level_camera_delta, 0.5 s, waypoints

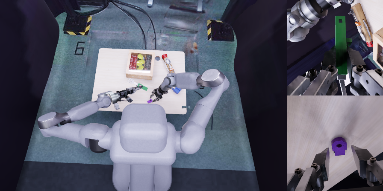R 72 1349 392, -44 86 -24, 48 0 -88, 38. L -13 1173 444, 88 20 44, -40 82 41, 14. Camera 1374, 0 95 30, 100 0 0

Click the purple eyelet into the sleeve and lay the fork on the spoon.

R494512497500500500502 L500500500500500500486
